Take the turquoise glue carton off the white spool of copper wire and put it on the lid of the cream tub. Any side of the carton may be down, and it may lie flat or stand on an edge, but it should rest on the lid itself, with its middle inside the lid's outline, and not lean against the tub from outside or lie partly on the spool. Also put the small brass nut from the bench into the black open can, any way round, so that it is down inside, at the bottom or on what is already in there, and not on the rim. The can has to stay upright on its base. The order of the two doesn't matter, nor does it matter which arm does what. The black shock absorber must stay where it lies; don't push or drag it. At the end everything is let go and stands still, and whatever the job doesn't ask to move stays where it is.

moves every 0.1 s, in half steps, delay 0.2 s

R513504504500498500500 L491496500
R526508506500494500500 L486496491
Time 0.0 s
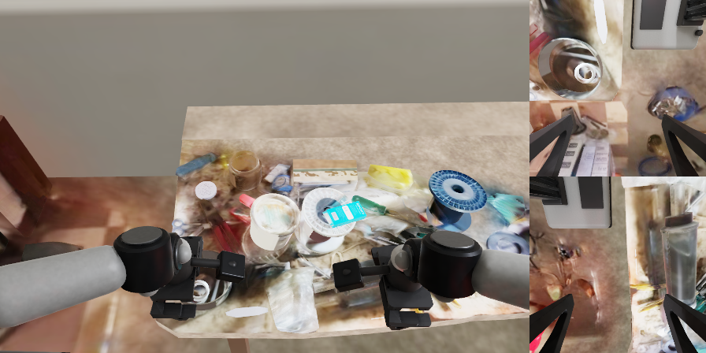C551 R550671320500600496500504600089e607582271 L461669324500600500501500400089e407581270

R564516515501494498492 L464486492
R592524520501494498493 L448476493
R620530527501494498488e505466462 L425464490e500430436
R627534526501492498492e502476472 L414460485e506428427
R628528533504492497488 L400456491
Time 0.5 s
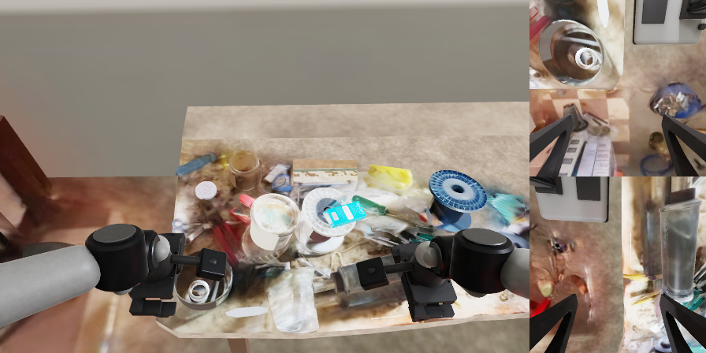C551 R563674324500600497493503600080e609578266 L453666323500600501500501400089e406575263

R624528538504492500493 L400454491
R626540525500492500488 L402458486
R625542523501490498492 L401458488
R618546526501490498488 L404460487
R612554525500490500493 L407460486
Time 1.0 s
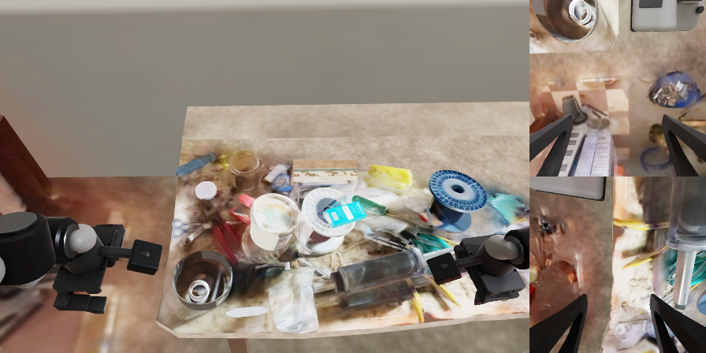C551 R596682332500600499485502599059e609577263 L429655321499600501499501400089e407562246

R593568523499490502489 L418464487
R583578518499490502492 L427468489
R545584508501492503494 L449476491
R515584501501494503500 L459480493
R492562498498494504500 L477488493
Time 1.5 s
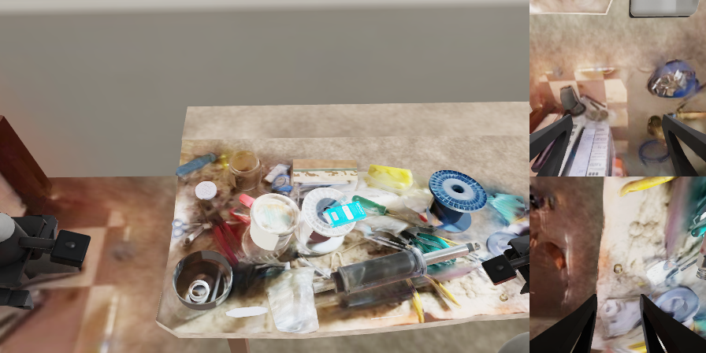C551 R625695339503600500477500597042e610589270 L407646320498600500500500400089e410557237

R491540500 L485494495
R495518502 L498498495
R499506502 L504500497
R498504499 L506502496
R498504499 L506502496
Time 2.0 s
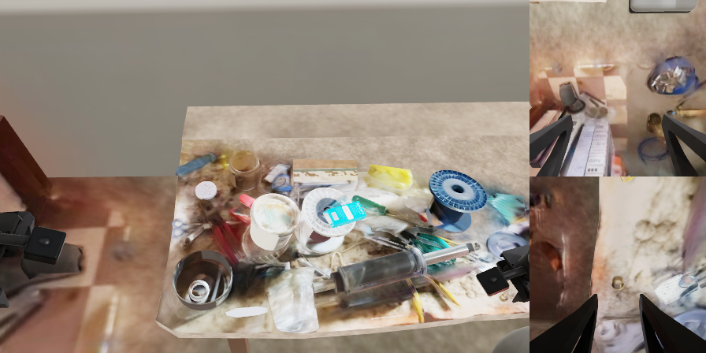C551 R625705339501600500474501597041e608598274 L401643319498600500501500400089e410556236

R499504497 L506502496
R499504497 L506502496
L504502497
hold
hold
hold
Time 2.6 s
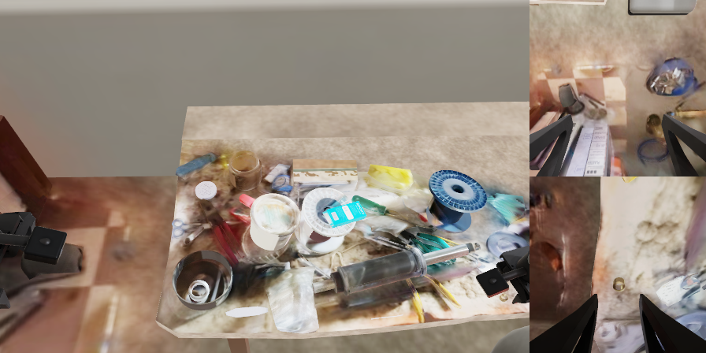C551 R625706339501600500474501597041e608599274 L401643319499600500501500400089e410556236

R504516502
R508530502
R505540498500500500491
R497544496499500502491
R496532500
R496522498
R498510499
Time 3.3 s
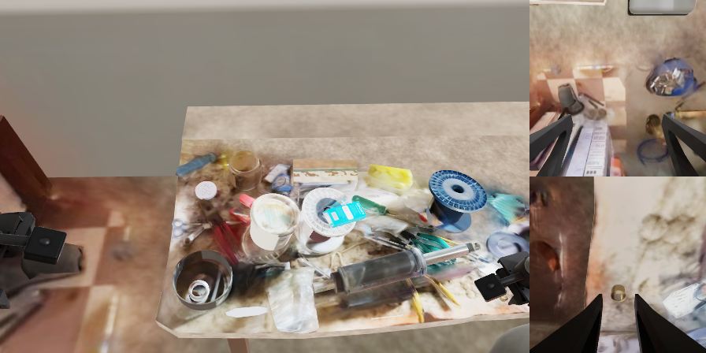C551 R626713339501600500474500597031e606604276 L401643319500600499501499400089e410556236

R500504500
R501504498
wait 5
R496500498
R495498496
R497498496500502500469
R496498498498500499469
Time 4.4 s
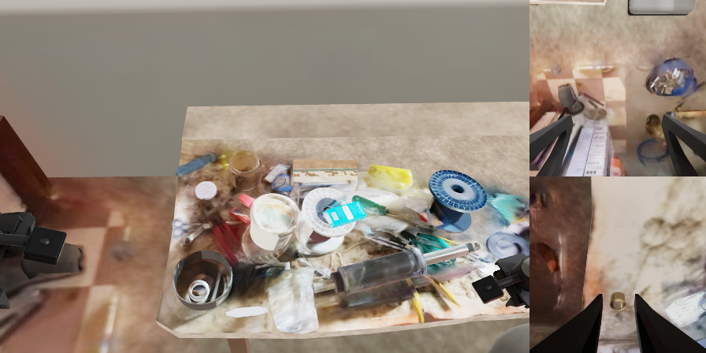C551 R626714339501600500474500597031e606606277 L401643319500600499501499400089e410556236

R499498497498500499484
R499500497498500499487
R497500496498500499487
R499500497498500499487
R499486497
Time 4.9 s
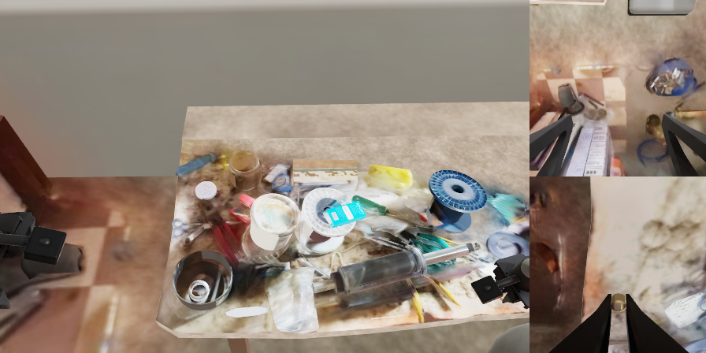C551 R626714339501600501474499597014e606605276 L401643319500600499501499400089e410556236

R499472497
R501438503
R505408509
R482386514
R458378513504500497490
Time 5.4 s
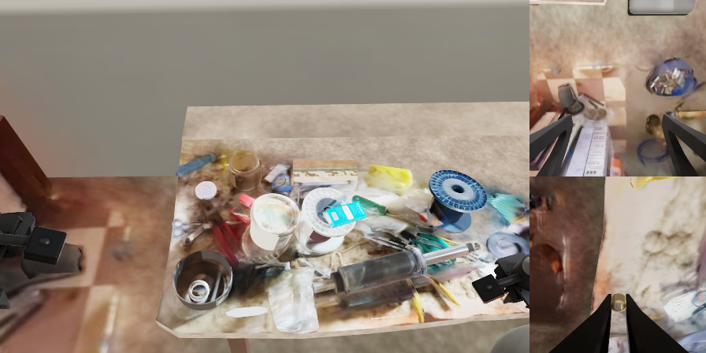C551 R623708338500600499473501596014e608599274 L401643319500600499501499400089e410556236

R414410516
R394442517503498499490
R371474513
R370490512500496500490
R365492517502494501490
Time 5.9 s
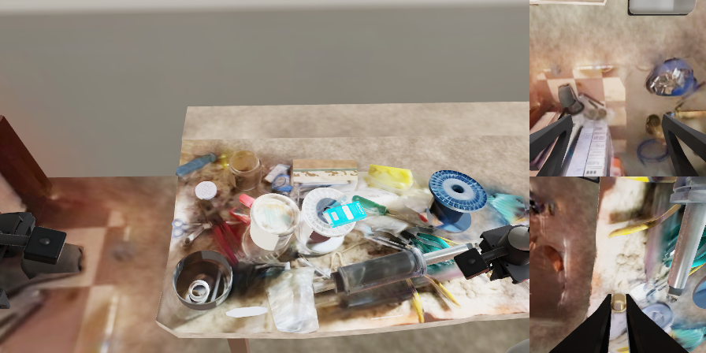C551 R605688340502600500473501596014e609584269 L401643319500600499501499400089e410556236

R362494518502494501490
R364494519502494501490
R362494518502494501490
R361494517502494501490
R359494516502492501490
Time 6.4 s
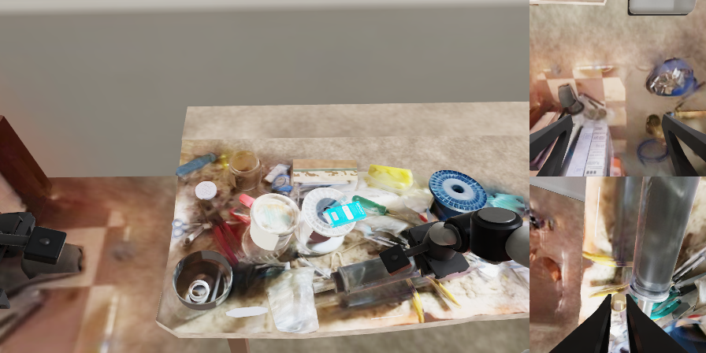C551 R572687342501600500471501596014e606588275 L401643319500600499501499400089e410556236

R360494514502492501490
R358494513502492501490
R355494514501492503490
R357494515501494503490
R365496517502496501490
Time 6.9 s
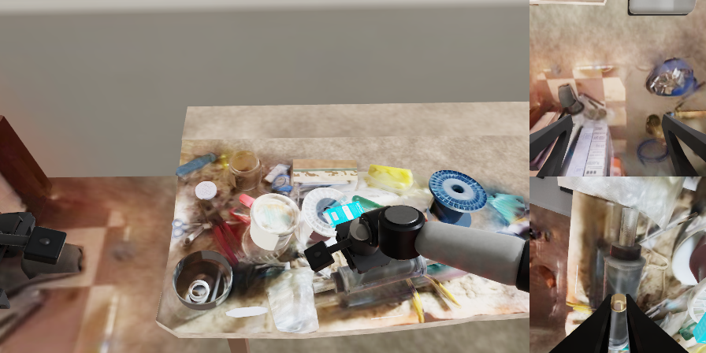C551 R537687345501600500466501594014e595599290 L401643319500600499501499400089e410556236

R362496515500494500490
R358494513500494500490
R358492513
R359496512502494501490
R359498512502494501490
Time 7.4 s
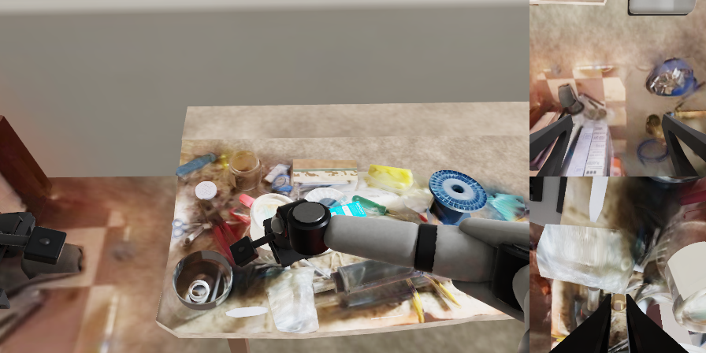C551 R503687348501600499463501593014e573608304 L401643319500600499501499400089e410556236

R365510508
R369522503499496502490
R398534500
R423540498
R455534501
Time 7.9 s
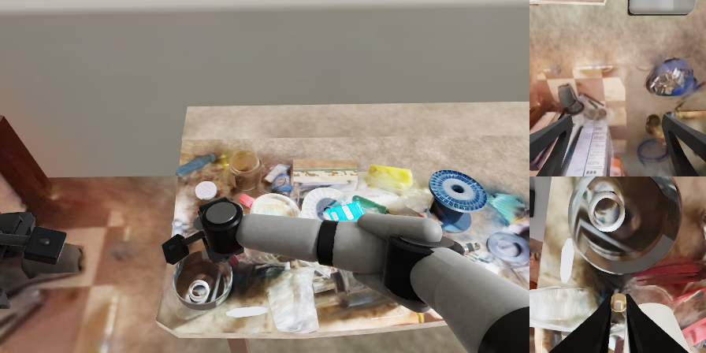C551 R472691351502600500460500592014e544613309 L401643319500600499501499400089e410556236

R477526502502498501490
R488510506
R494502504
R496498505
R497500505
